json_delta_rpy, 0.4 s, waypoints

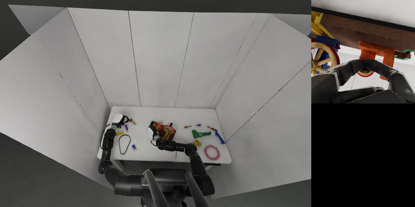R 494 33 71, 68 -51 -53, 45 86 -25, 0, tips -5 140 172, -4 160 172, -9 119 109, -35 125 113, -59 129 105. L 550 306 145, 30 -54 -79, 88 -16 45, 0, tips 4 145 172, 6 162 174, 12 121 112, 39 124 115, 64 129 106. Camera -107 55 1200, 64 -1 -77, 1 -100 1

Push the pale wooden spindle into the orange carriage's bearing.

{"right": {"position": {"x": -20.1, "y": 9.9, "z": 0.0}, "rotation": {"roll": -0.5, "pitch": -0.7, "yaw": -1.5}, "thumb": {"thumb_x": -0.2, "thumb_y": -0.9, "thumb_z": 0.4}, "index": {"index_x": 0.1, "index_y": -0.5, "index_z": -0.3}, "middle": {"middle_x": 0.0, "middle_y": 0.0, "middle_z": -0.1}, "ring": {"ring_x": 0.0, "ring_y": 0.0, "ring_z": -0.1}}, "left": {"position": {"x": -0.1, "y": -0.4, "z": -0.2}, "rotation": {"roll": 0.0, "pitch": 0.5, "yaw": 0.2}, "thumb": {"thumb_x": 0.2, "thumb_y": -0.9, "thumb_z": 0.5}, "index": {"index_x": -0.1, "index_y": -0.4, "index_z": -0.2}}}
